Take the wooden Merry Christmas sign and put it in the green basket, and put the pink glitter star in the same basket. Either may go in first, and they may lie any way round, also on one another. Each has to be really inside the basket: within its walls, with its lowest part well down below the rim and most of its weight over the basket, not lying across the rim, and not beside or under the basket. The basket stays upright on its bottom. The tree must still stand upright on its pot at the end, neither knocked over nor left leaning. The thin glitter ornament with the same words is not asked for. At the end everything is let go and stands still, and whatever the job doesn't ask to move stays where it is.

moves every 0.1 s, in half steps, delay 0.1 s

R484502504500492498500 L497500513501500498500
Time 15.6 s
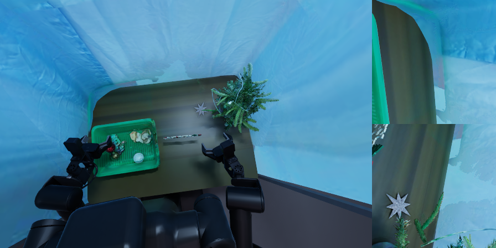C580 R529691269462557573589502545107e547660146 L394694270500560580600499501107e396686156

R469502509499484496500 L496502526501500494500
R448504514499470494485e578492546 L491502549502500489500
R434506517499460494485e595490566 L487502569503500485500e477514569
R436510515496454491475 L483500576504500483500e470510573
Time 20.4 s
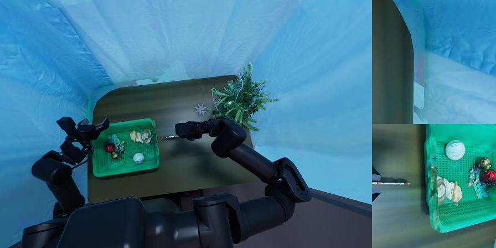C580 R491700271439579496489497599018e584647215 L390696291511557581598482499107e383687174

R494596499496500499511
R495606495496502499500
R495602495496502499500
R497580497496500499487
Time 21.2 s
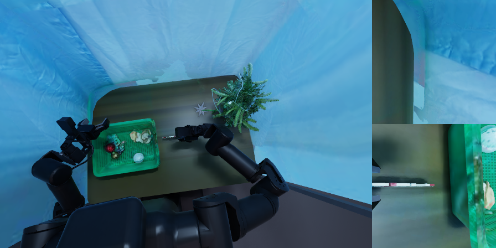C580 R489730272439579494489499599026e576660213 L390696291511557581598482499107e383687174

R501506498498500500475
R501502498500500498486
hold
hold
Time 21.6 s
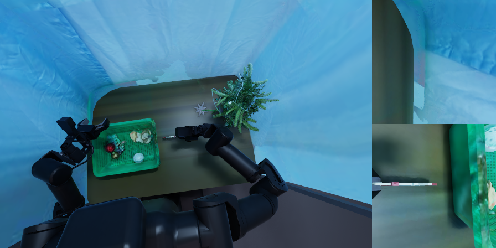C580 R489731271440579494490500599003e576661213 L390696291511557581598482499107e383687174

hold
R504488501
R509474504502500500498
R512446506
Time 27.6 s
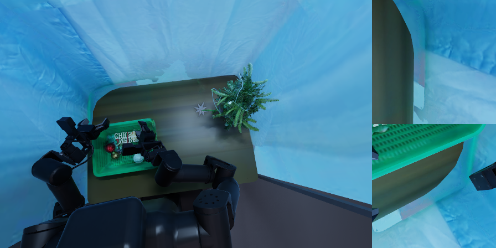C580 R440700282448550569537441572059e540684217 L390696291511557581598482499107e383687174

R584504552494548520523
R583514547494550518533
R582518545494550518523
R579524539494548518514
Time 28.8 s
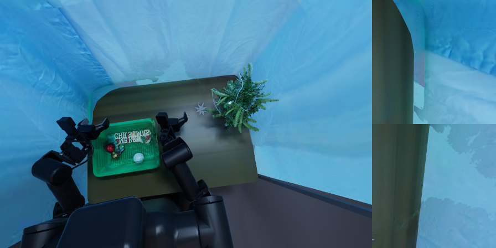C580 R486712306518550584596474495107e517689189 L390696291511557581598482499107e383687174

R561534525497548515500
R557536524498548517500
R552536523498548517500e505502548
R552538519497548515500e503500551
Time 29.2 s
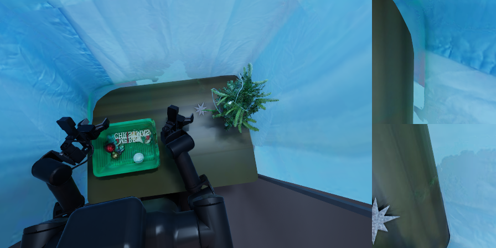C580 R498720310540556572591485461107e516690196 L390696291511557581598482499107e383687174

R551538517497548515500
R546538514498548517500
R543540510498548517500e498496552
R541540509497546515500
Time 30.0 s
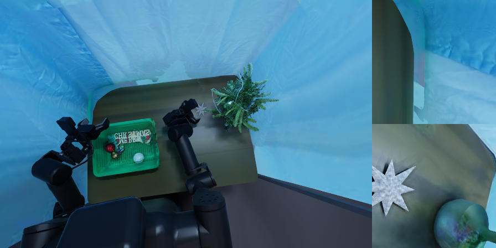C580 R516736312562571534549500413107e514689214 L390696291511557581598482499107e383687174

R503502505
R503498503
R503498503
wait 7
R515510505
R529518510502502501500
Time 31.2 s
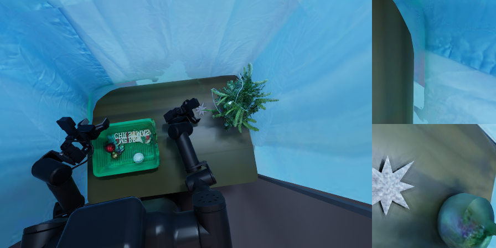C580 R517737313562572532545501411107e514688216 L390696291511557581598482499107e383687174

R542526513504502501500
R543530517e537496518
R536522512e538494522
R524510513
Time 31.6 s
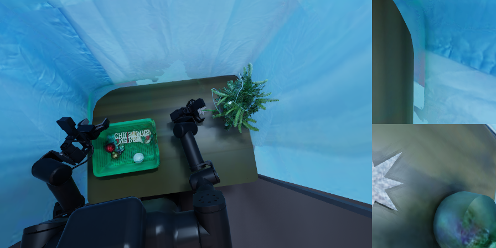C580 R525743316561572532544503410107e518688218 L390696291511557581598482499107e383687174

R506506507500500500460
R502502501500500500460
R500500500502500500465
R499502496500500500481
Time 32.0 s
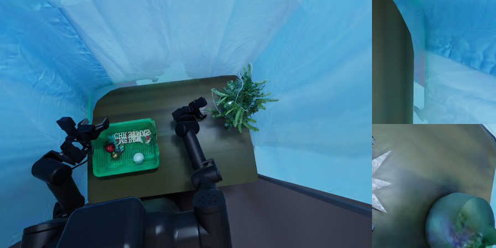C580 R526743317562571533544503410084e520687220 L390696291511557581598482499107e383687174

R499500494498500500481
R497500497498500500481
R492490500500498500490
R485478506
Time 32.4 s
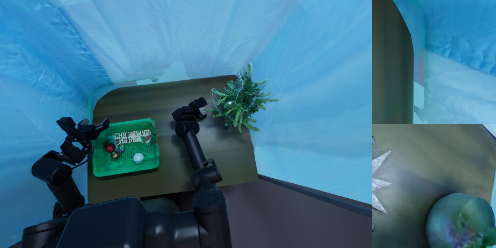C580 R526742317561572533545503411084e521687220 L390696291511557581598482499107e383687174

R467454508500490500490e518498506
R449434512502484500490e520496508
R441428510506478499490
R434434501504476499490
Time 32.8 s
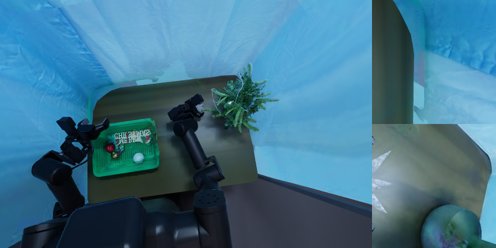C580 R519732319559571538552503414084e523687220 L390696291511557581598482499107e383687174

R452456495501482498490
R464472494500488500490
R480490492500494500490
R495498495
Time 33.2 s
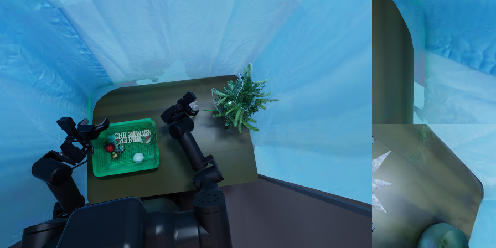C580 R510724319554570546562504421084e522687219 L390696291511557581598482499107e383687174

R501504496
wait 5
R478494493500490500490
R458488485500482500490
R428478472498470500490
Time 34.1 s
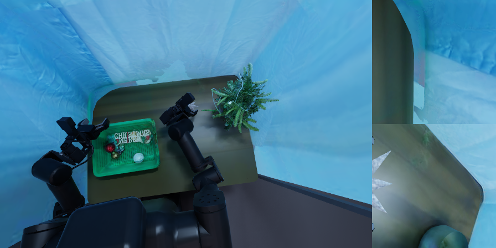C580 R507723318552570548565504424084e522688217 L390696291511557581598482499107e383687174

R407470462500462498490
R395464456501458498490
R392462451500456498490
R392460449500456498490
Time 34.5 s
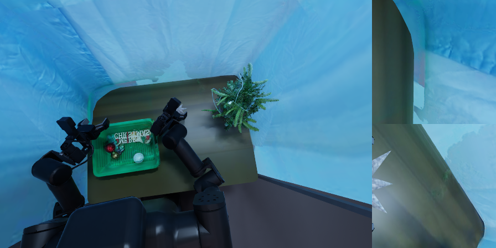C580 R488716310538570561583503445084e523689213 L390696291511557581598482499107e383687174

R391460447500456500490
R388464444500454500490
R392468441500454498490
R391476439500454498490
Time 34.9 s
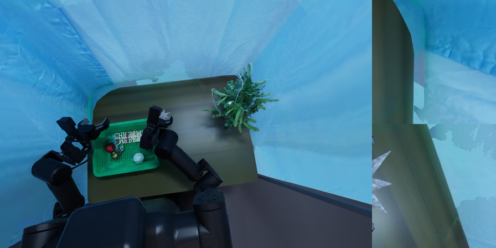C580 R465709299517570570597502474084e522689211 L390696291511557581598482499107e383687174

R389482439500452500490
R391504435500450500490
R397520436500450498490e489502496
R413550436499454496490e497502495
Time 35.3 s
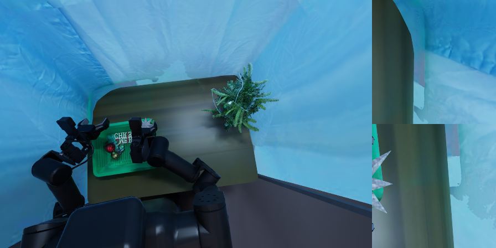C580 R443708286492570571600501510084e521689212 L390696291511557581598482499107e383687174

R422570436498458499490
R441592442497464497490
R454596453497468497490
R472584467499478496490
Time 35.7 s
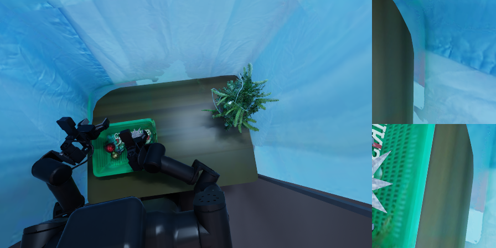C580 R427723273472571565592501538084e522689212 L390696291511557581598482499107e383687174

R483566479499486496490
R489546486500490498490
R494532493501494498490e506496517
R497524495500496498490e506496519
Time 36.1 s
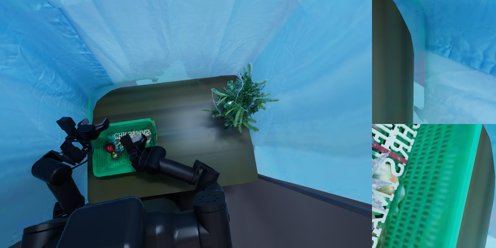C580 R423735269467572561588501547084e523689213 L390696291511557581598482499107e383687174

R497520497
R498512500
R500504500
hold
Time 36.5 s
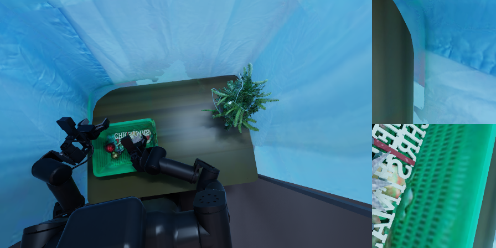C580 R423739268466572560587500549084e523688215 L390696291511557581598482499107e383687174

hold
R499498502502498500520
R499496502502498500520
R500474502500500500517
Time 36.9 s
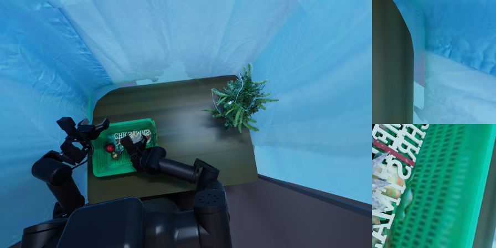C580 R423738268466572561587500549092e523688215 L390696291511557581598482499107e383687174

R500454500500500500506
R501418504
R502394501e499496521
R502380501e490496519
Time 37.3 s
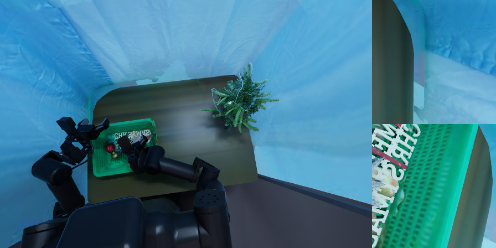C580 R424727267467573560587500549103e523688216 L390696291511557581598482499107e383687174

R501382498
R501410496
R501436498
R502470500
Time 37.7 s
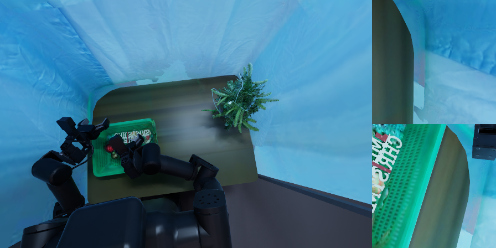C580 R425707265466572560587500549103e520688218 L390696291511557581598482499107e383687174

R499488502
hold
hold
hold
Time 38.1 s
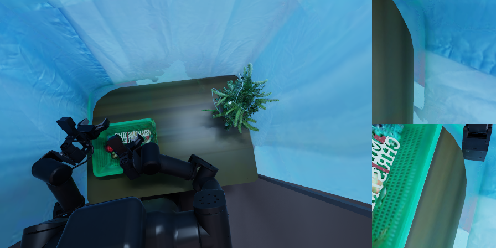C580 R425704265466572561587500549103e520688218 L390696291511557581598482499107e383687174

hold
hold
hold
hold
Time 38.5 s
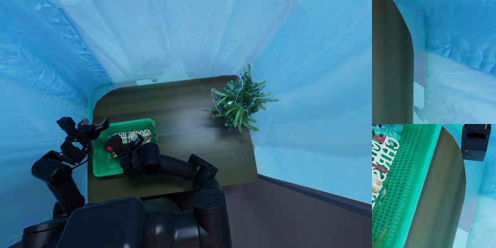C580 R425704266466572561587500549103e520688218 L390696291511557581598482499107e383687174

hold
hold
hold
hold
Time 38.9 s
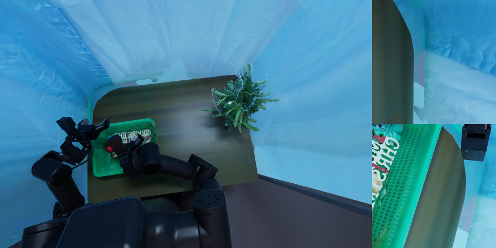C580 R425704266466572561587500549103e520688218 L390696291511557581598482499107e383687174

hold
hold
hold
hold
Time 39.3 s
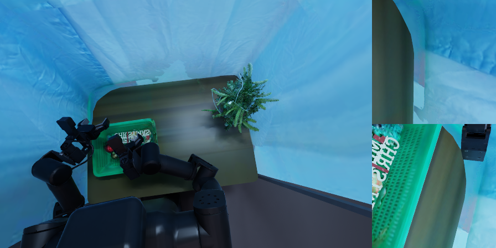C580 R425704266466572561587500549103e520688218 L390696291511557581598482499107e383687174

done
